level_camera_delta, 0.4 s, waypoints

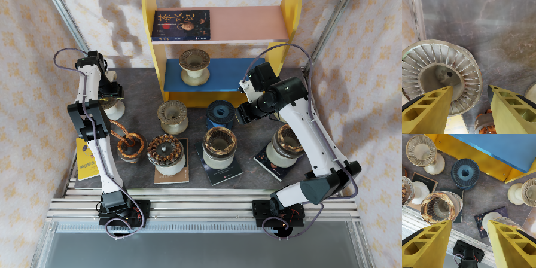R 163 667 448, -16 92 35, 90 0 43, 56. L -421 841 663, 0 99 16, 100 -1 8, 54. Camera 949, -1 87 48, 100 1 0

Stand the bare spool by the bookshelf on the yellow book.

R501500500499499500500 L498526511503500501501
